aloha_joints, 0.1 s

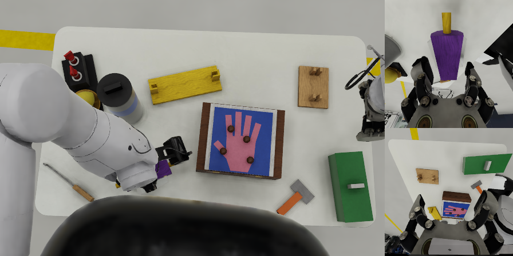R joints 29 -29 -41 -94 145 57 -51, 415 -400 242, 2 -14 -99, -99 -10 0, 123. L joints -21 -90 66 -111 -30 18 -15, 244 121 89, 0 -1 -100, -90 -45 0, 79. Camera 170 -9 1092, 20 2 -98, 8 -100 0
[-0.366, -1.567, 1.158, -1.942, -0.529, 0.318, -0.261, 0.65, 0.501, -0.513, -0.707, -1.643, 2.524, 0.992, -0.894, 1.00]

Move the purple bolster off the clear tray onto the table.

[-0.340, -1.573, 1.167, -1.921, -0.523, 0.320, -0.254, 0.65, 0.501, -0.513, -0.707, -1.643, 2.524, 0.992, -0.894, 1.00]
